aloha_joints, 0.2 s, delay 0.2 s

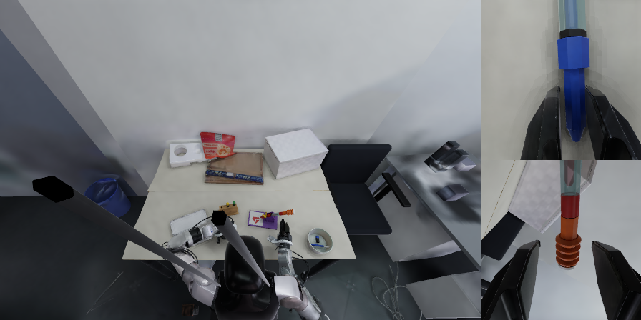R joints 5 -32 20 -27 -105 33 20, 291 -210 122, 99 -15 -1, 10 56 82, 36. L joints -72 61 -74 -10 -33 38 -43, 256 87 17, 0 -38 -93, -100 -1 0, 14. Camera -77 16 1019, 66 0 -75, 1 -100 0
[-1.256, 1.064, -1.298, -0.167, -0.574, 0.667, -0.742, 0.17, 0.082, -0.556, 0.356, -0.471, -1.837, 0.573, 0.344, 0.44]

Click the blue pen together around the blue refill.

[-1.275, 1.079, -1.288, -0.191, -0.589, 0.688, -0.754, 0.32, -0.022, -0.547, 0.351, -0.413, -1.854, 0.563, 0.415, 0.45]
